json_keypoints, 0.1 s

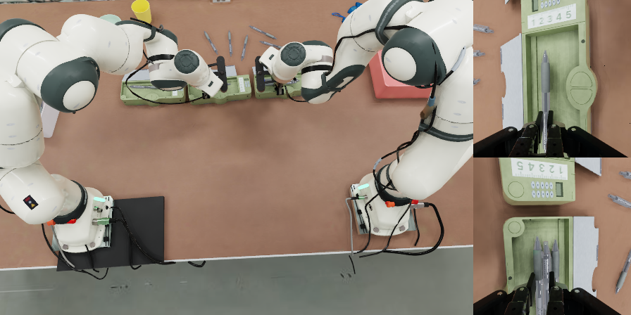R 464 -195 56, 38 1 -93, 93 3 38, 20. L 462 75 55, 38 -11 -92, -93 -5 -37, 10. Camera -247 -3 1105, 35 -2 -94, -5 -100 0
{"right": {"points": [419.0, -197.0, 166.7, 445.4, -195.8, 48.0, 482.6, -194.6, 63.1]}, "left": {"points": [417.0, 88.4, 165.0, 448.3, 74.2, 49.1, 475.8, 75.7, 60.1]}}

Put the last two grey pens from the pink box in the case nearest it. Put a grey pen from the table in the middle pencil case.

{"right": {"points": [419.9, -198.2, 161.9, 454.0, -196.7, 46.2, 475.9, -196.0, 55.1]}, "left": {"points": [412.4, 90.6, 157.7, 447.1, 76.1, 43.2, 467.9, 77.4, 51.5]}}
